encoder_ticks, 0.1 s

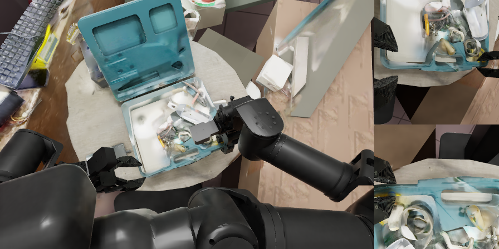R joints 63 -68 -37 -146 17 34 83, 174 -354 85, -18 7 -98, 98 10 -18, 17. L joints -36 34 -52 -143 93 83 30, 159 -65 134, -6 -63 -78, -98 -10 15, 41. Camera 81 -196 858, 26 -7 -96, -27 -96 0
2769,1272,1632,388,2246,2433,2987,17,1640,2437,1454,419,3111,2994,2385,41

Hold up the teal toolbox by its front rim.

2769,1272,1632,388,2246,2433,2987,0,1624,2427,1365,442,3047,2939,2377,40
